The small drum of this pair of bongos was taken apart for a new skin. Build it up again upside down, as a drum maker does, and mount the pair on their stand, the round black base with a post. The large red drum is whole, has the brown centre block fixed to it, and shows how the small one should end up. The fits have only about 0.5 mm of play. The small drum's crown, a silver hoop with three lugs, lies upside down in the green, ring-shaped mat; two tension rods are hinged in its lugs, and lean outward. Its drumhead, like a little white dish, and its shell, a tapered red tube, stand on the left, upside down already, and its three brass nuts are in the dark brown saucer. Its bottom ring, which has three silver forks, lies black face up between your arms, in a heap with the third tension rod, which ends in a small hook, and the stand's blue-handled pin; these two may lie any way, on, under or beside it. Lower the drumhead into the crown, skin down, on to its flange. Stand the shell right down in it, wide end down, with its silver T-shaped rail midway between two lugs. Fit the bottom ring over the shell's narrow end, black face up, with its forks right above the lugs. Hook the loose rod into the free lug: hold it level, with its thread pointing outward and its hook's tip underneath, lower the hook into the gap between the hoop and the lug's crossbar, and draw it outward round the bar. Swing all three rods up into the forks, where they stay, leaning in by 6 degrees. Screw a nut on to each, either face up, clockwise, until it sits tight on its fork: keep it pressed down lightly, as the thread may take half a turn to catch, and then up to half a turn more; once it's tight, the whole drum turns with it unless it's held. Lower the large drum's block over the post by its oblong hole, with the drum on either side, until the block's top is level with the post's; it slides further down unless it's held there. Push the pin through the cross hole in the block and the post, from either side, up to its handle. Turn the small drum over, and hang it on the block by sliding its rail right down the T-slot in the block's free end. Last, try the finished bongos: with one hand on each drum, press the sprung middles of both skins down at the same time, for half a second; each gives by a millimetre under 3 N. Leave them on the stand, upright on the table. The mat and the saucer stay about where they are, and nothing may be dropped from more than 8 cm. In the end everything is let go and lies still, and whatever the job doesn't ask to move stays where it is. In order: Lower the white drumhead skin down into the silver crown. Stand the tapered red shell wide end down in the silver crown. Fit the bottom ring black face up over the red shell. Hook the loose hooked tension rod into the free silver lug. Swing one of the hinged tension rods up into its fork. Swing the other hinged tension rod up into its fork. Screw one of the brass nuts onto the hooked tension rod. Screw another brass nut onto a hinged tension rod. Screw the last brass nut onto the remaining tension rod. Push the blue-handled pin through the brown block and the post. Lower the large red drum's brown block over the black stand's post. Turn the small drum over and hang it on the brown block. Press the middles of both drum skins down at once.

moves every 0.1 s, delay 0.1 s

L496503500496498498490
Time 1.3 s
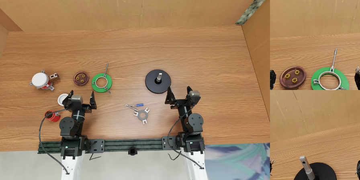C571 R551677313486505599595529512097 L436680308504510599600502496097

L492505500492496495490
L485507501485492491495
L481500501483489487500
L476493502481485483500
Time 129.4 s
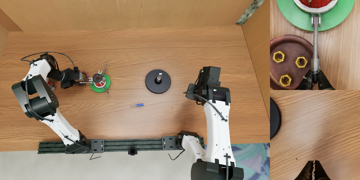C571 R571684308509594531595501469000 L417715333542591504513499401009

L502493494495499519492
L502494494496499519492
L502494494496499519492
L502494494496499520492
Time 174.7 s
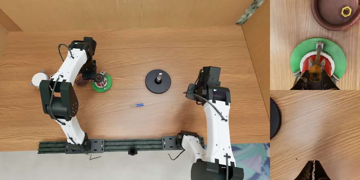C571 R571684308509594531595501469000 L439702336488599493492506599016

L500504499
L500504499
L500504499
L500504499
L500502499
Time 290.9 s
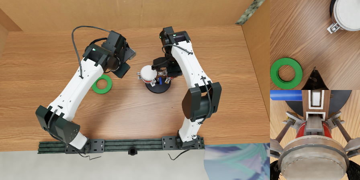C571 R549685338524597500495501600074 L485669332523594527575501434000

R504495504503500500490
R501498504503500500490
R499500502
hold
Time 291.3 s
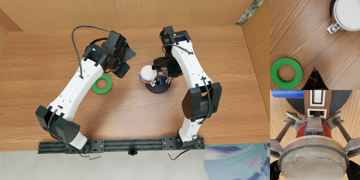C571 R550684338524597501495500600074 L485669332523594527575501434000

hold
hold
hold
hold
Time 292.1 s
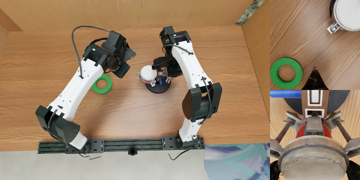C571 R550684339524597502495499600074 L485669332523594527575501434000

hold
hold
R501503500
R501505501500501500490
R499505500
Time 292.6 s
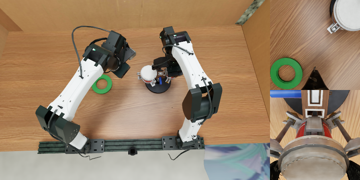C571 R550685339524597502495499600074 L485669332523594527575501434000

R498504500
R497505500
R497505500
R498506500
R497507500
R497507500
R497507501
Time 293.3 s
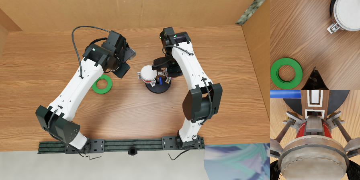C571 R550685339524597503495498600074 L485669332523594527575501434000

R497507501
R497507501
R497507501
R497507501
R497507500
R498507500
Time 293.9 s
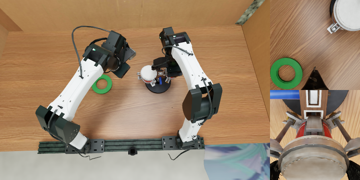C571 R549685339525597504496497600074 L485669332523594527575501434000

R499506499
R499506499
R499506499
R499506500
R499506500
R499506500
R499506500
R499506499
R499505500
R499505499
R499505500
R499505500
R499505500
R501501500497497500490
R503496500497495500490
R503495500497494499490
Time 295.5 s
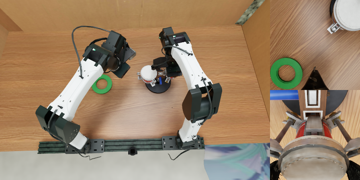C571 R549685339525597503496498600074 L485669332523594527575501434000

R503495501498494500490
R502497501499495500490
R499499502500496500490
R500498502500496500490
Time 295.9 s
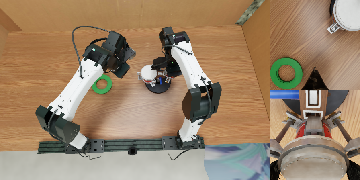C571 R549685339525597503494498600074 L485669332523594527575501434000

R500498500499496500490
R500499500499496500490
R500498500499496500490
R500495499499498500490
R501491498498500500490
R500493500
R500495500501500500490
R500496500
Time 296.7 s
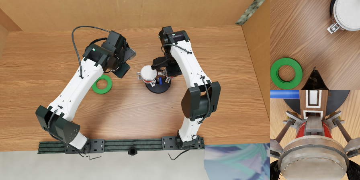C571 R549685340525597502494500600074 L485669332523594527575501434000

R500498499
R500498498
R500498498
R500498498
R500497498
R500498498
R500498498
R500498498
R500498498
R500498498
R500498498
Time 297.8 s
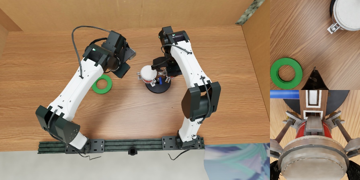C571 R549685340525597502493499600074 L485669332523594527575501434000

R500498498
R500498498
R500498499
R500498500
R500498500
R500498500
R500498500
R500498500
R500498500
R500498500
hold
R500495498500501500490
R501491497500503499490
R501493498
R500495502503502500490
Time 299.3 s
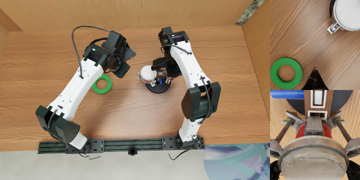C571 R549685337526596499494502600074 L485669332523594527575501434000

R500497507505502501490
R501498505504501501490
R501497505503501501490
R501497505503501500490
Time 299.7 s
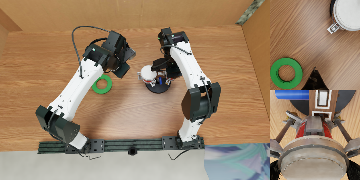C571 R549685337526597500494502600074 L485669332523594527575501434000

R501497505503501500490
R501497505503501500490
R501497505503501500490
R501497505503501500490
R501497505
R501497503
R501497501
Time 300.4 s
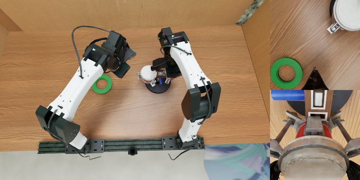C571 R549685338526597502495499600074 L485669332523594527575501434000

R502498500
R501497501
R501498500
R501498501
R501498501
R501498501
R501498501
R501498501
R500498501
R500498501
R500498501
R502495500
R503492499499500500490
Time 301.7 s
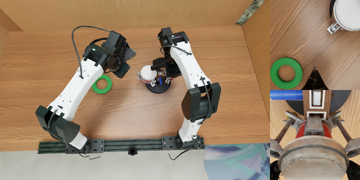C571 R549685338526596502495499600074 L485669332523594527575501434000

R503494502
R503498504501500500490
R501504503
R501506501499499500490
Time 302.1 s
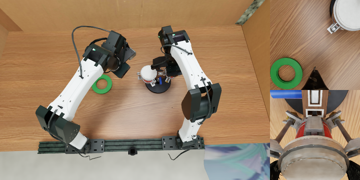C571 R549683339526596503495498600074 L485669332523594527575501434000

R501506500
R501506499
R501506498
R501506498
R501506498
R501506498
R501506498
R501505498
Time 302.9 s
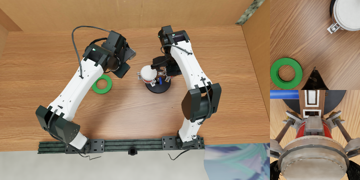C571 R549683339526597504495497600074 L485669332523594527575501434000

R501504499
R501504499
R500503499
R500503500
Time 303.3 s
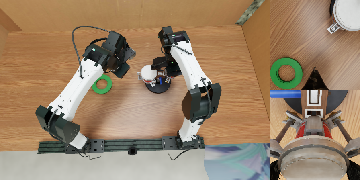C571 R549684339526596503495498600074 L485669332523594527575501434000

hold
hold
hold
hold
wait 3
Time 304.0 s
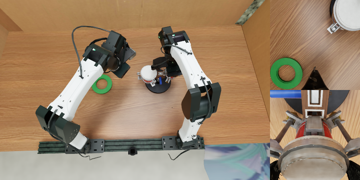C571 R549684339526596502495499600074 L485669332523594527575501434000

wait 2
R501501500
R502503500
R501504500
R499505498
R498505498
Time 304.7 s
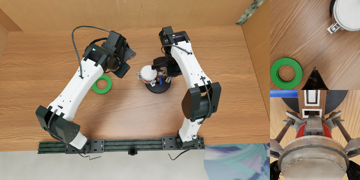C571 R550685340526596503495498600074 L485669332523594527575501434000

R497505498
R497506497
R497507497
R497507497
R497507497
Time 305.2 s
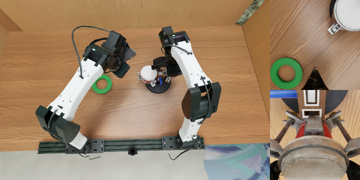C571 R550685340526596503495498600074 L485669332523594527575501434000

R497507497
R497507497
R498507497
R498507497
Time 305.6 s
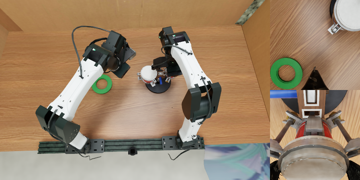C571 R550685340526596504495497600074 L485669332523594527575501434000

R498507497
R498507497
R498507497
R498507497
R498506497
R498507497
R498506497
R498506497
R500503498
R502499498497499499490
R501496499497498499490
R500493501498497499490
R498495501499497499490
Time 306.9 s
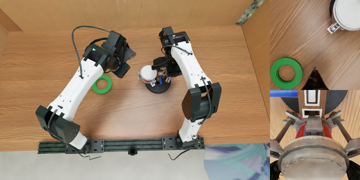C571 R550685340526596503494498600074 L485669332523594527575501434000

R497497500
R497498500
R498499500
hold
hold
R499499499
R499499499
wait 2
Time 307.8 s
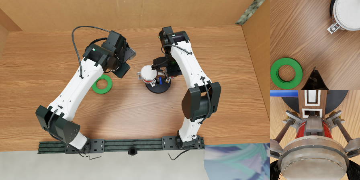C571 R550685340527596503494498600074 L485669332523594527575501434000

hold
hold
hold
hold
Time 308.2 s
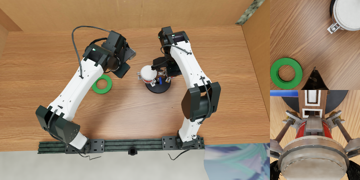C571 R550685340527596503493498600074 L485669332523594527575501434000

R501496499499501501490
R502493497499503501490
R501495497
R499497500503502502490
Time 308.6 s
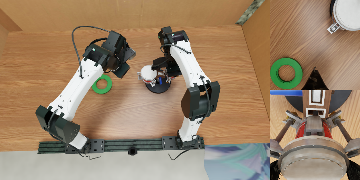C571 R550685338528596500492502600074 L485669332523594527575501434000

R498498502504502502490
R498499501503502502490
R498499500503502502490
R498499500503502502490
R499499500503502502490
R499499500503502502490
R501496499503503501490
R504493497502503501490
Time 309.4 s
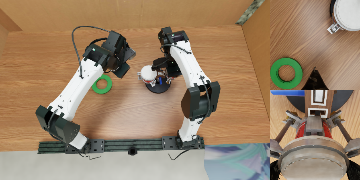C571 R550685338528596501492501600074 L485669332523594527575501434000

R502494500502503501490
R500496503503503501490
R499497503503503501490
R499499503503503501490
R499499503503503501490
R499499502503503501490
R500499501502503501490
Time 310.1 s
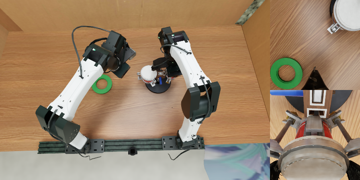C571 R550685339528596502492501600074 L485669332523594527575501434000

R500499501502503501490
R500499501502503501490
R500499501502503501490
R500499501502503501490
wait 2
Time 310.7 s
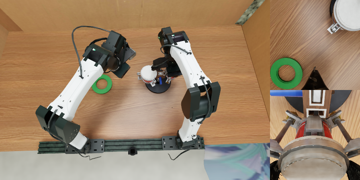C571 R550685339527596502494500600074 L485669332523594527575501434000

hold
R500499501
R499499501
R499498501
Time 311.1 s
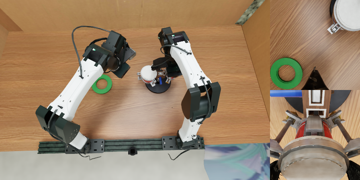C571 R550685339527596502495499600074 L485669332523594527575501434000

R498499502
R497499503501499500490
R496498503
R496499504502498501490
R496498504
R496499503
R496498503
R496499503
R496498503
R496499503
R497499502
R500499493496499499490
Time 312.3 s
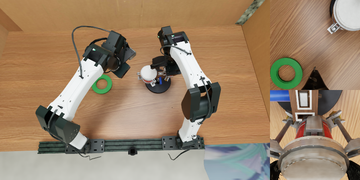C571 R549685341526596507494495600074 L485669332523594527575501434000

R500499493497499499490
R500499495
R500499498
R500499498
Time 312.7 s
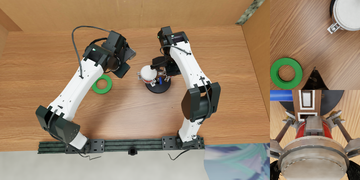C571 R549685340526596505494496600074 L485669332523594527575501434000

hold
hold
hold
R500499499499500500490
R500499497498500499490
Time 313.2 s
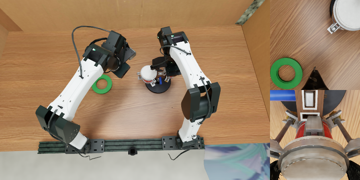C571 R549685340527596504494497600074 L485669332523594527575501434000

hold
R500499501
R501499501
hold
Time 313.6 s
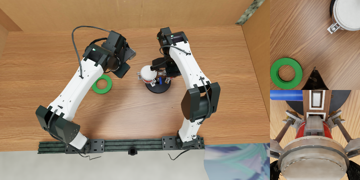C571 R549685339527596502494499600074 L485669332523594527575501434000

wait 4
R500500502
R500500503
R500502502
R500503503499500500490
R500505503
R500506503
R500508503498500499490
R500510503
R500510503
R500509503
R500509503
R500509503
R500509503
R500509503
R500508501
R501504500
R500501500
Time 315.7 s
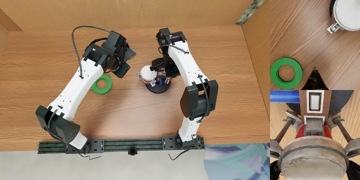C571 R549687339528596500493501600074 L485669332523594527575501434000

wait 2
R501502499
R501505499
R501508498
R501511498501501500490
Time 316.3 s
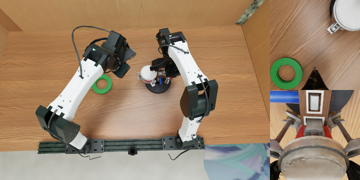C571 R549688339528596501493501600074 L485669332523594527575501434000

R501512498
R501511497
R501508497
R501507497
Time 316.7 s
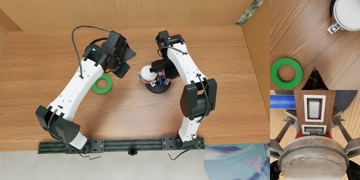C571 R549692339528596501493501600074 L485669332523594527575501434000

R501506497
R501507497
R501507497
R501507497
